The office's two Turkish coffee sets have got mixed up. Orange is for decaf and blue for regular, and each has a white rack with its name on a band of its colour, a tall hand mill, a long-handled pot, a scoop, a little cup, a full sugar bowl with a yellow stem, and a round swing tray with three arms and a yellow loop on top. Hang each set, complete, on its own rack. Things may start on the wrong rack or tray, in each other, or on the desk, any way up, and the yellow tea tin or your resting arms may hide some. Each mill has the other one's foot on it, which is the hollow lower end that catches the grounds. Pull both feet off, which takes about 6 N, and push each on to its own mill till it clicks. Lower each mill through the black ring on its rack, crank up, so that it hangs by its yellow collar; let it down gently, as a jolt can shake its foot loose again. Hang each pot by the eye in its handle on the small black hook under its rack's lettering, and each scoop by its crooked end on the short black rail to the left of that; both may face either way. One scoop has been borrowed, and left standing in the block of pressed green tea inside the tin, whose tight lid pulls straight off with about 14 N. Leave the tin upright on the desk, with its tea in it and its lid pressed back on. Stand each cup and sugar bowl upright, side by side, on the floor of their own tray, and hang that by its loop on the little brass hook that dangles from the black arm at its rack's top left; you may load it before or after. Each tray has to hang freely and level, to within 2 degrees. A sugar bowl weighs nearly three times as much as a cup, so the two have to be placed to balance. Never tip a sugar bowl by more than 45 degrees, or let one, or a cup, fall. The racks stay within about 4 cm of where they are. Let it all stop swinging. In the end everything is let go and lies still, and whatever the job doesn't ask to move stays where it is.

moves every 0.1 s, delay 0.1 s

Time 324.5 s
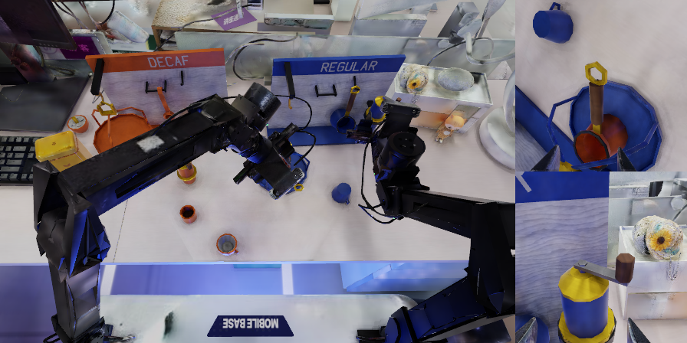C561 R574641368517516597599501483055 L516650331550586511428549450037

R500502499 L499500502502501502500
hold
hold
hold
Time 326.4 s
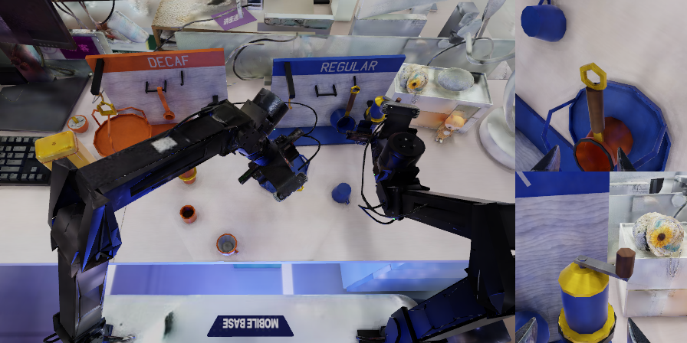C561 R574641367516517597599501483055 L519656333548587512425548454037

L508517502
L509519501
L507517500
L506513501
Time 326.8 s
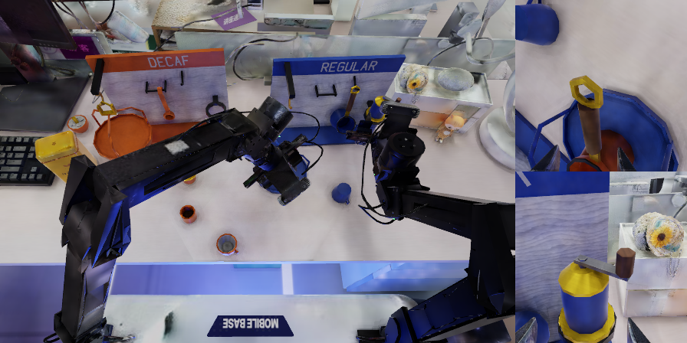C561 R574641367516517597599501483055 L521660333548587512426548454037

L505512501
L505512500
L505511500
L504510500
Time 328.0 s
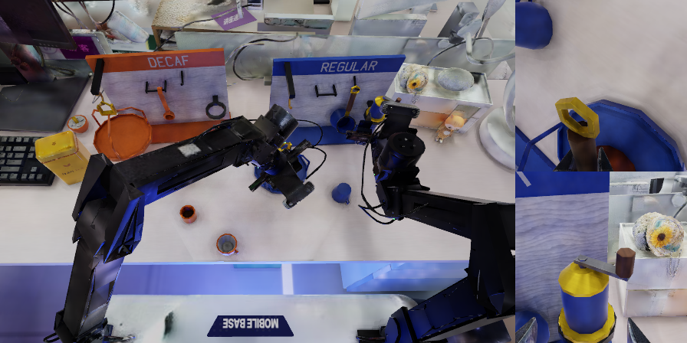C561 R574641367516517597599501483055 L524665334548587513426548453014

L501504499498500500487
L501504499498500500487
L501504499
L501504499
L501504498
L501504498
L501504498
L501504498
L501504498
L501504498
L501504498
L501503498
L501503498
L500503499
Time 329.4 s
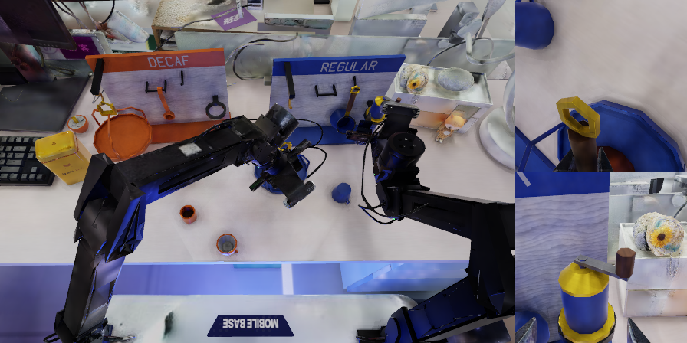C561 R574641367516517597599501483055 L524665334548587512426548453014

L500503499
L500503499
L500503499
L500503499
L500502499
L500501499
L501500500
L501495500501500500490
L502491500501500499490
L503487500502500498490
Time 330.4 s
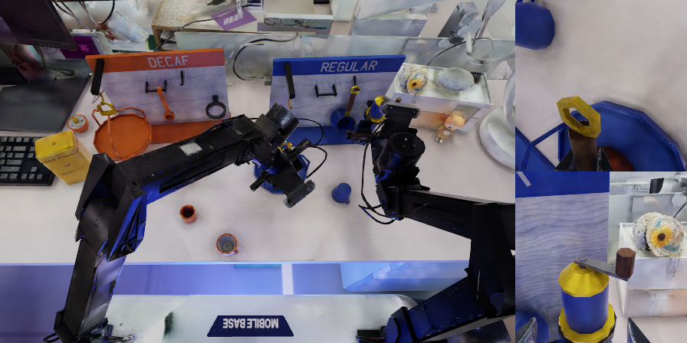C561 R574641367516517597599501483055 L524665334548587512426548452014

L505482499502500497490
L509481493503500497490
L512480487503500497490
L515482478503500498490
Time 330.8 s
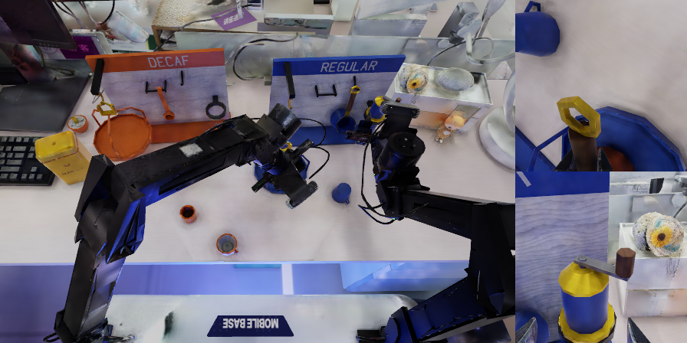C561 R574641367516517597599501483055 L526663332549586511426548453014

L515486475503499498490
L516488473503498499490
L517487474504498498490
L514487473503498498490
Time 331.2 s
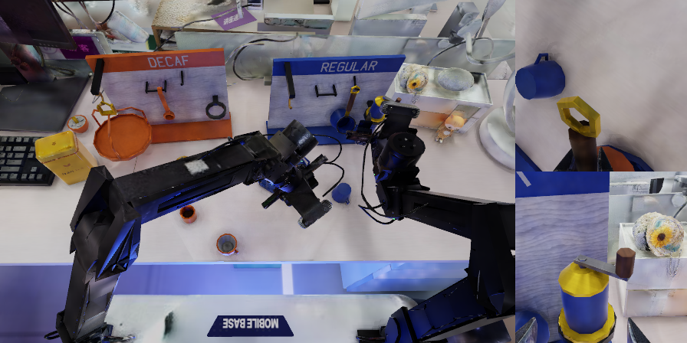C561 R574641367516517597599501483055 L532662320549586510426548453014

L511487473503497498490
L500484476503492496490
L490482479503488494490
L480472490503480490490
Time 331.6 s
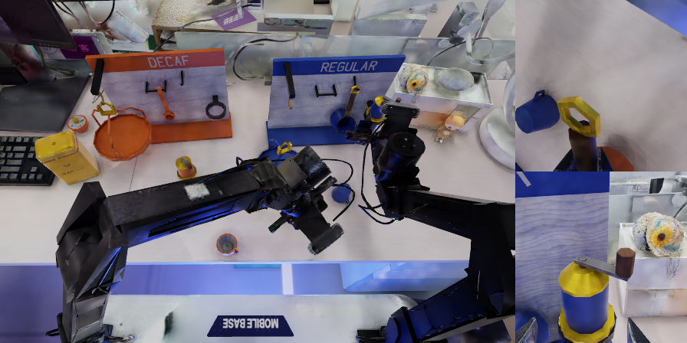C561 R574641367516517597599501483055 L532660306550586513429549449014

L475463500505475486490
L472458510506472483490
L472456516507470482490
L473458519506470482490
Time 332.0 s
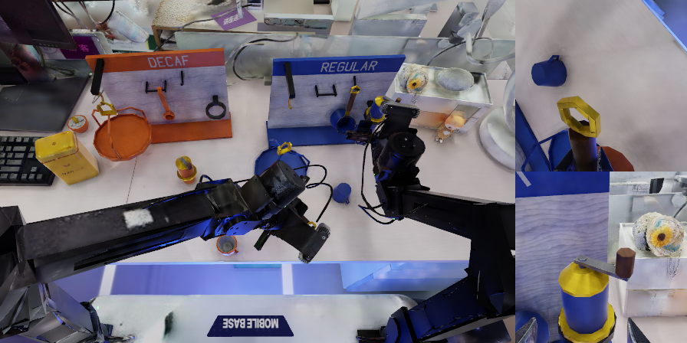C561 R574641367516517597599501483055 L523650306555578530452559435014

L471458521506469482490
L471459522506470481490
L470459523506470481490
L469460524506469482490
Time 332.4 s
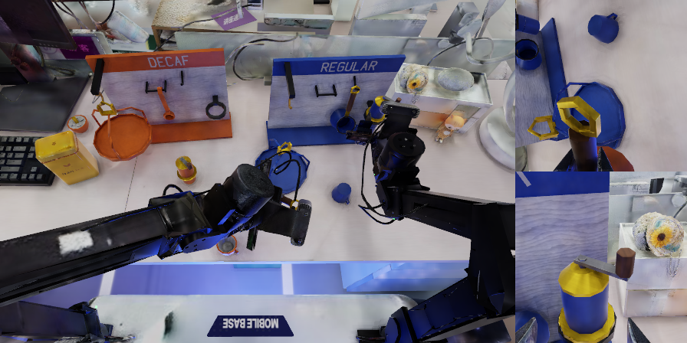C561 R574641367516517597599501483055 L512638311554565553489568427014

L468461525507469482490
L467464525507469482490
L466465525506469482490
L466465526506468481490
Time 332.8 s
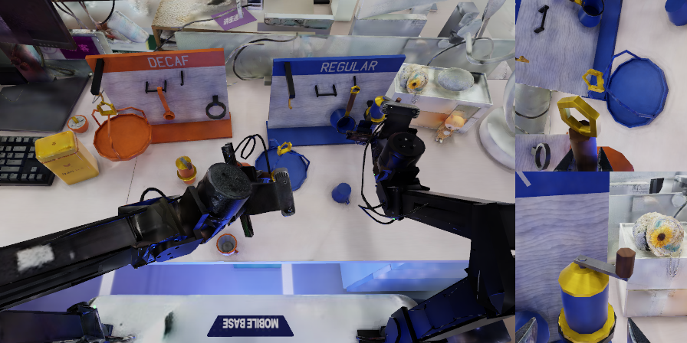C561 R574641367516517597599501483055 L501627319543552574527570434014

L465466526506468481490
L465466526507469481490
L464465526507469481490
L464468527507469481490
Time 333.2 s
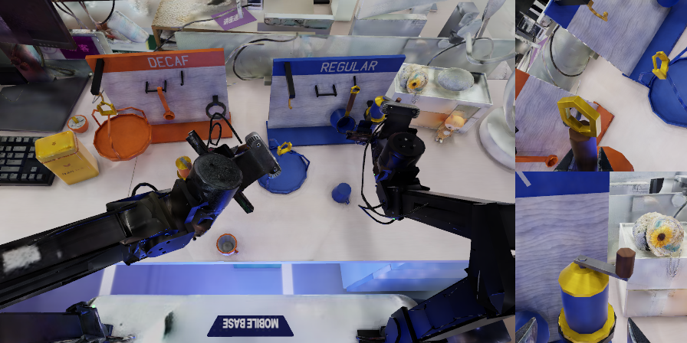C561 R574641367516517597599501483055 L489619328522542588561564454014

L464472527507468481490
L464478526506468482490
L464480526506469483490
L463483527507469483490
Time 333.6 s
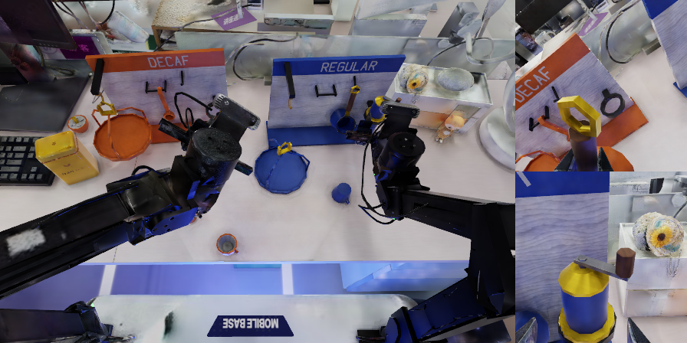C561 R574641367516517597599501483055 L477611339494535594587549488014

L464487527507469483490
L464494528507469483490
L465499529506469483490
L467510531506469484490
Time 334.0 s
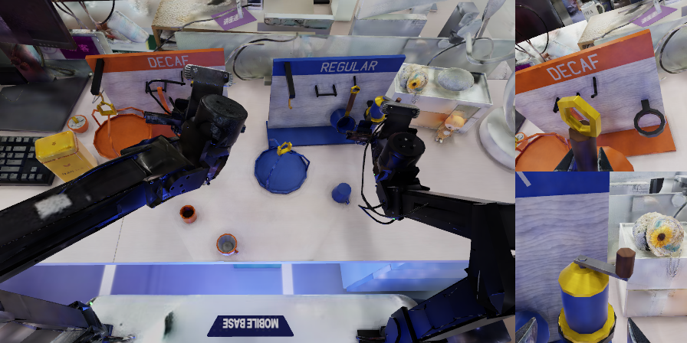C561 R574641367516517597599501483055 L467611349471534589593533518014

L469518532507470485490
L474532531507475488490
L478539530507478490490
L486539526506484493490
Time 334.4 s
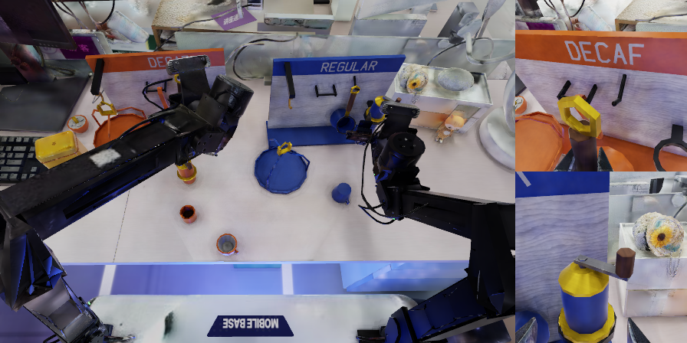C561 R574641367516517597599501483055 L458624362450539577586517548014

L491535522506488495490
L494519515507493497490
L496507509506495499490
L497495504506497500490
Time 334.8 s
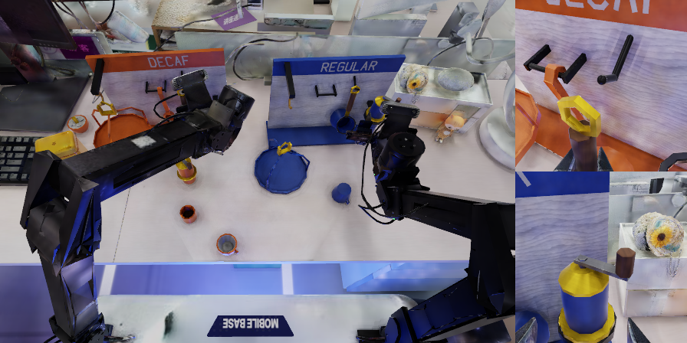C561 R574641367516517597599501483055 L456640369444541572581511557014

L496492501504497501490
L495489500504497501490
L495489500503497502490
L495489500503497502490
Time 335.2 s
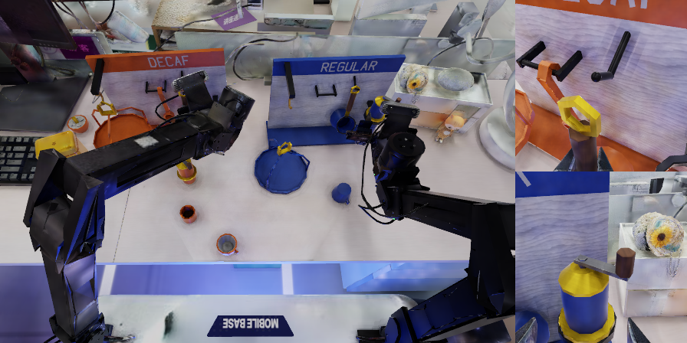C561 R574641367516517597599501483055 L456641370444541572581510557014

L495489500504497502490
L495490499504497502490
L495490499503497502490
L494490499503497502490
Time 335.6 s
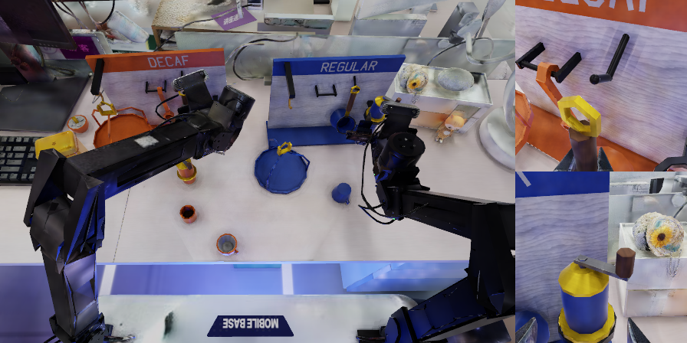C561 R574641367516517597599501483055 L456641370444541573581509557014

L494490499503497502490
L495490499503497502490
L495490499503497502490
L495490499503497502490
L495490499504497502490
L495489499504497502490
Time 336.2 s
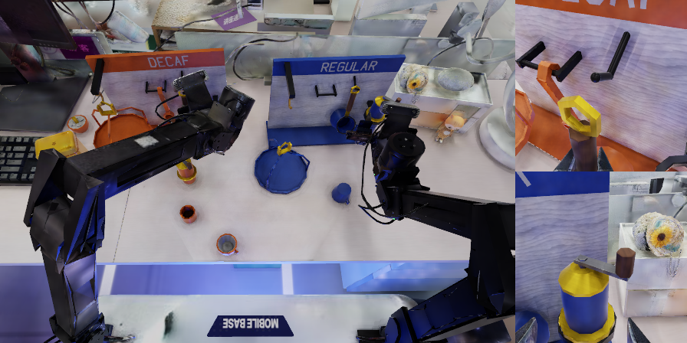C561 R574641367516517597599501483055 L456641370444540572581510558014

L495491500503497501490
L496492499502498501490
L496492499502498501490
L496492499502498501490
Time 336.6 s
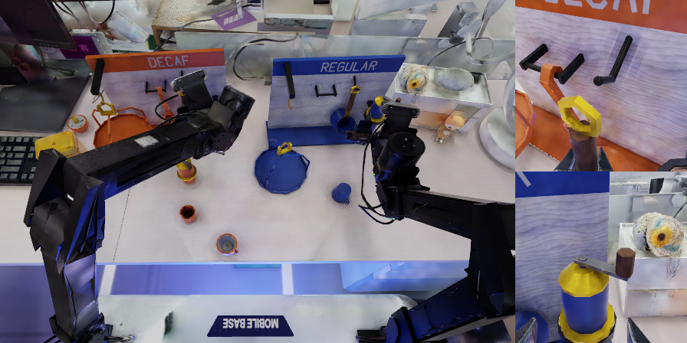C561 R574641367516517597599501483055 L456641370444540572581509558014

L496492500503498501490
L496492500503498501490
L496491500503498501490
L496492499502498501490
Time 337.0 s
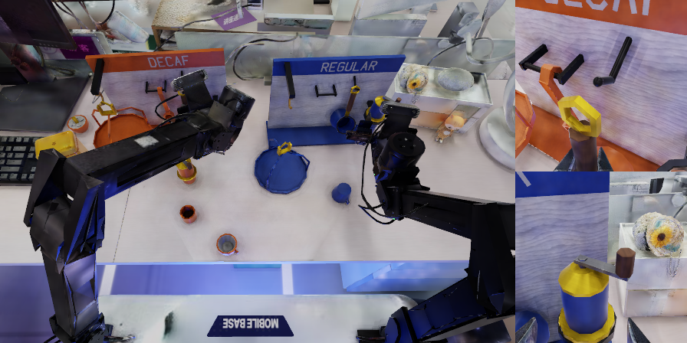C561 R574641367516517597599501483055 L456641370444540572581509558014

L496492499502498501490
L496492499502498502490
L496492499502498501490
L496492500502498501490
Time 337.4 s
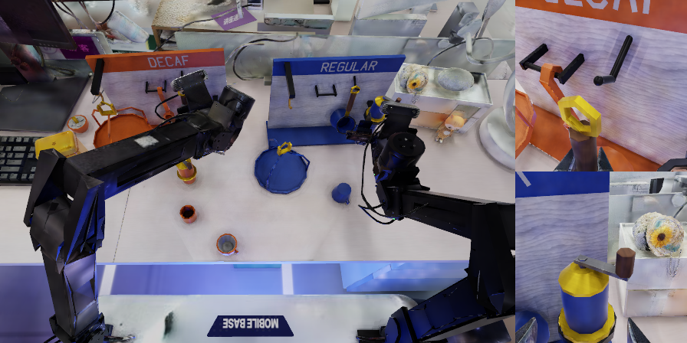C561 R574641367516517597599501483055 L456641370444540572581509558014

L496491499503498501490
L496491499503498501490
L496490499503497501490
L495489498502497501490
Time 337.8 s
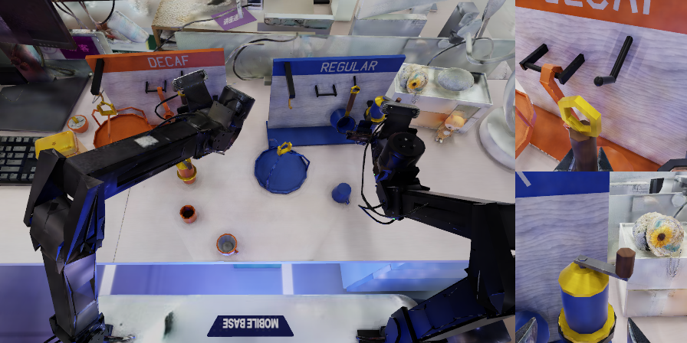C561 R574641367516517597599501483055 L455641370443540572581509558014

L495488498503496502490
L495488497503496502490
L494489498503497502490
L495491498502497502490
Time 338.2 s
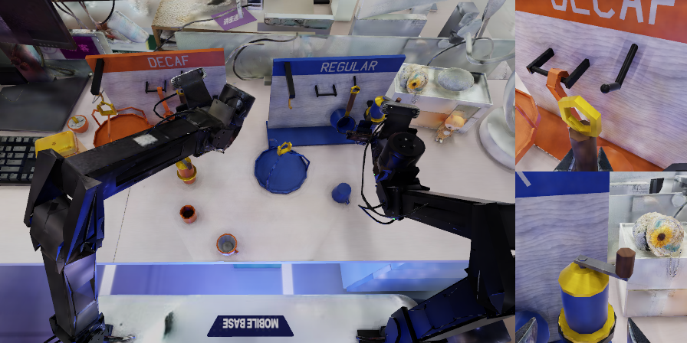C561 R574641367516517597599501483055 L455639369442540571580509560014

L496491499502498501490
L496491499502498501490
L496492499502498501490
L497492499503498501490
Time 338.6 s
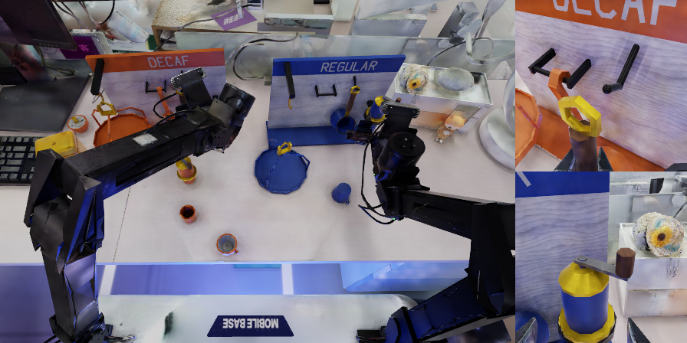C561 R574641367516517597599501483055 L455639369442540571580509560014

L497492499503498501490
L497492499503498501490
L496492499503498501490
L496492499503498501490
L496492499502498501490
L497491499502498502490
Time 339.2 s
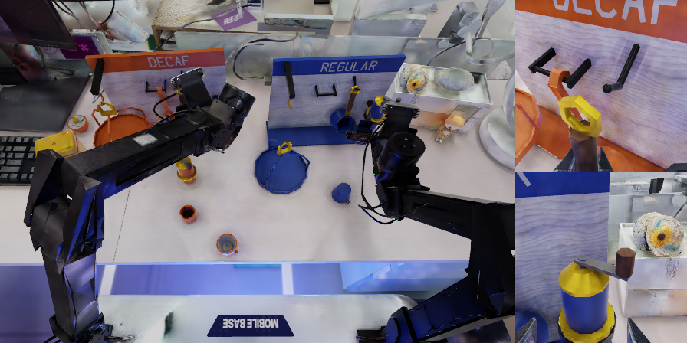C561 R574641367516517597599501483055 L455639369442540571580509560014

L497492499502498502490
L496492499503498501490
L496492499503498501490
L497492499503498501490
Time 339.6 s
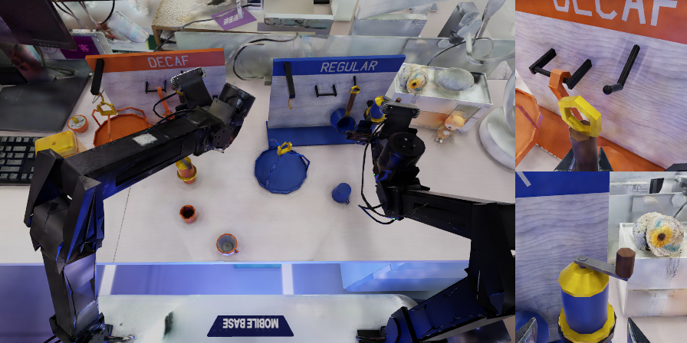C561 R574641367516517597599501483055 L455639369442540571580509560014

L497492499503498501490
L496492499503498502490
L496492499502498502490
L496492499502498502490
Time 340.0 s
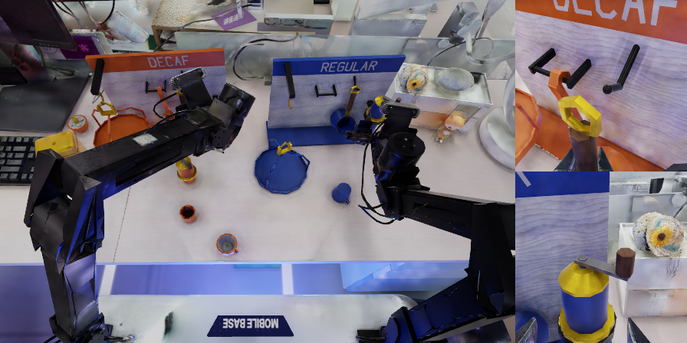C561 R574641367516517597599501483055 L455639369442540571580509560014

L496492499502498502490
L496491499503498501490
L496491499503498501490
L496492499503498501490
L497492499502498502490
L497492499502498502490
L496491499502498502490
